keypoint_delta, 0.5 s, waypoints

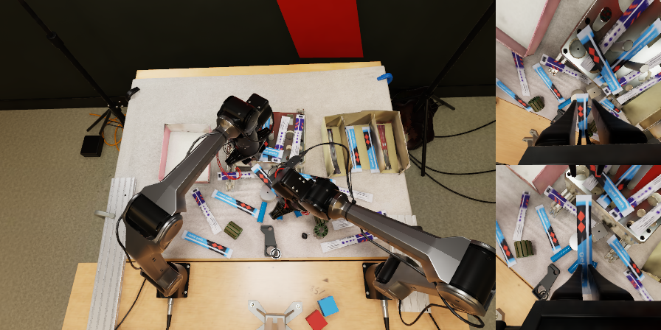R 33 847 246, -25 92 31, 77 -1 64, 9. L -53 804 350, 7 100 -5, 76 -3 65, 23. Camera 955, -8 92 38, 100 8 0

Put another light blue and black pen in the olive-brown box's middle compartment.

R585484543518499520510500501 L404497463490502516478501518
